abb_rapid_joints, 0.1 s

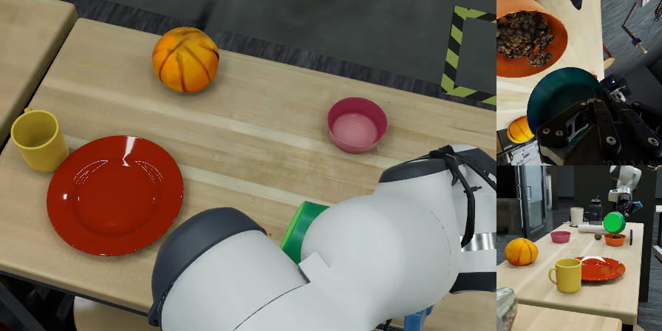R joints -6 2 -49 -138 38 90 -117, 304 -159 150, 15 83 -54, -73 46 51, 8. Camera -85 -57 1110, 51 0 -86, -1 -100 0
MoveAbsJ [-6.0,1.6,-49.4,-137.6,37.7,90.5,-116.9], vmax, fine, tool0;
g_MoveTo 8.3;

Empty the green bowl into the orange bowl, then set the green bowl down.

MoveAbsJ [-11.1,14.2,-49.5,-130.8,43.4,78.8,-126.1], vmax, fine, tool0;
g_MoveTo 0.0;
